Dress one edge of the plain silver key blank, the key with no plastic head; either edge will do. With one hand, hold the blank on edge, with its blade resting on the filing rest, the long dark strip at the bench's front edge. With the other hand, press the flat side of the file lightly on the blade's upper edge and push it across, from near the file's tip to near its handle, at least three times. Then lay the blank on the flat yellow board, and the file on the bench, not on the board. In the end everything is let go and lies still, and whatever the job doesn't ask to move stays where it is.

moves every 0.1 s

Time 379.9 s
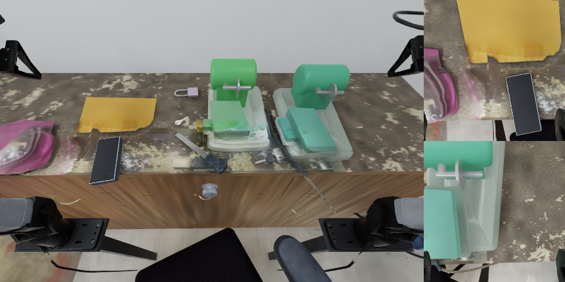C554 R615559343501588547600499501098 L391560341501590545600498502098

R487507502500497500500 L509508509500504500492
R474514504499494501500 L518515519499508499492
R465517504499492501500 L524520526499511499500
R463515502501492501493 L526522527499511499493
R462514500502493501493 L528523525499511499493
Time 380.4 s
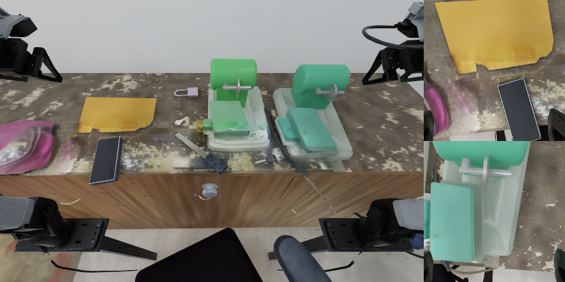C554 R603566346494589544599501512093 L399567349506590542599498490086

R463513498501493501500 L528521524499511499500
R464514497501494501500 L529522523500511499491
R464515497501494501500 L531523523500511499491
R464515496501493501500 L532523521500512499500
R464514494502493501493 L533524520500512499492
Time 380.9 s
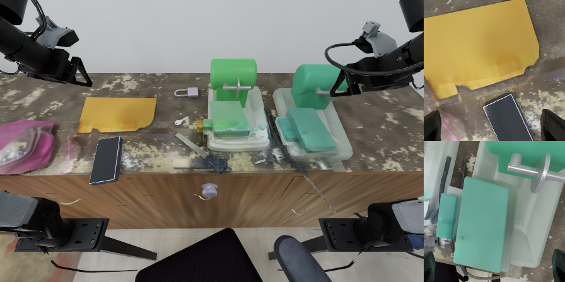C554 R587575346487590542597503524090 L410577359512591541597498476075

R464514493502493501493 L534524519500512499492
R464514491502493501500 L535524517500512499500
R465514491502493501500 L536525516500512499492
R465515489502493501500 L536526515500513499492
R466515489502494501500 L536526514501513499500
